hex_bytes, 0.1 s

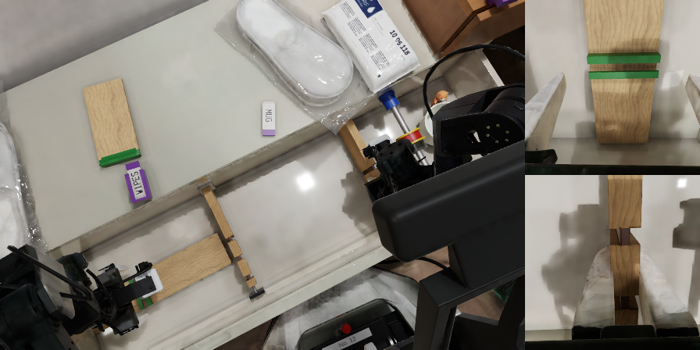R 253 904 164, -15 94 32, 90 -1 45, 18. L -266 882 -80, 16 99 7, 43 -1 -90, 98. Camera 762, 0 98 19, 100 0 0

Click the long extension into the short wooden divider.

8007FA801800800800FFF800800800800800800000
